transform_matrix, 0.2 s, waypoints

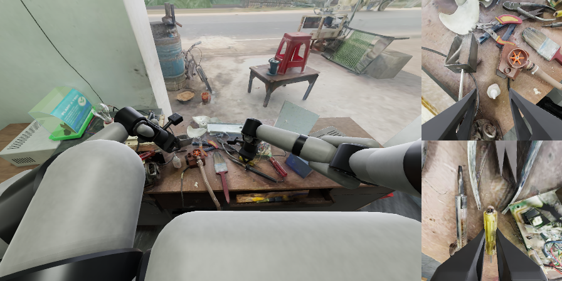R 499 -113 14, -1 0 -100, 83 -55 -1, 15. L 485 218 139, 38 -32 -87, -65 -76 0, 48. Base. Camera 64 58 606, 69 1 -72, 1 -100 0
right matrix: 0.550 0.835 -0.013 0.499 0.835 -0.550 0.000 -0.113 -0.007 -0.011 -1.000 0.014; gripper: 0.015
left matrix: 0.661 -0.650 0.376 0.485 -0.566 -0.760 -0.318 0.218 0.492 -0.002 -0.870 0.139; gripper: 0.048
base: 0.000 0.000 0.000

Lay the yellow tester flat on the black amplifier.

right matrix: 0.552 0.834 -0.013 0.499 0.834 -0.552 -0.002 -0.113 -0.009 -0.010 -1.000 0.014; gripper: 0.008
left matrix: 0.662 -0.650 0.373 0.485 -0.567 -0.760 -0.318 0.217 0.491 -0.001 -0.871 0.139; gripper: 0.049
